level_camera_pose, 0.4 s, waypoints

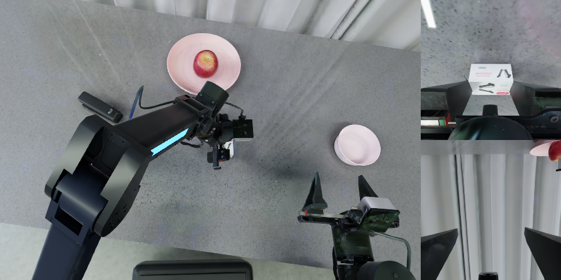R 277 484 94, 7 14 99, -100 -3 7, 85. L 87 690 229, 49 87 -1, -1 2 100, 54. Camera 715, 6 94 33, 100 -6 0
R569621274507514599400497507085 L522672307549587499499502600054

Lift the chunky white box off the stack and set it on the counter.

L522673309550587500499501600052
